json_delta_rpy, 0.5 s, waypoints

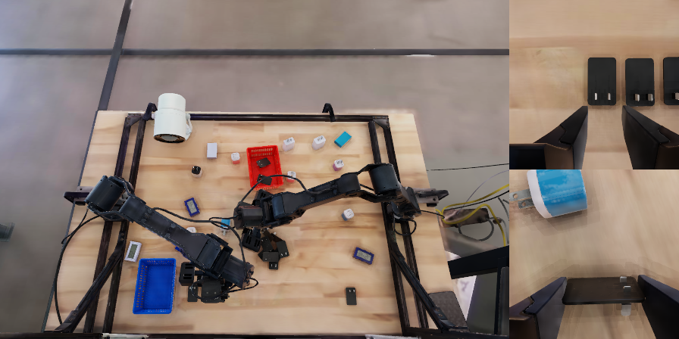R -38 25 22, 12 39 -91, 95 -31 0, 50. L -225 116 70, -26 0 -96, 1 100 0, 23. Camera -302 15 1041, 41 -1 -91, 0 -100 1

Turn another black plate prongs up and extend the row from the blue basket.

{"right": {"position": {"x": -2.4, "y": -6.3, "z": 44.4}, "rotation": {"roll": 0.3, "pitch": 0.0, "yaw": -0.1}, "grip": 0.54}, "left": {"position": {"x": 0.2, "y": -0.1, "z": 0.0}, "grip": 0.28}}
